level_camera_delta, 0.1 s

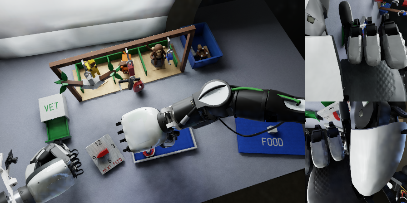R -8 577 110, 2 97 -25, 100 1 10, 42, tips 22 108 81, 26 43 89, 23 74 8, 41 72 -2, 58 70 -13. L -262 585 94, -17 87 47, 95 2 31, 26, tips 35 -98 69, 36 -51 76, 15 -76 6, 30 -74 -6, 46 -72 -18. Camera 636, 0 93 37, 100 0 0

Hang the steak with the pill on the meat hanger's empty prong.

R499508498499497499499t500500500i500500500 L500500500500500500506t500500500i500500500r500500500
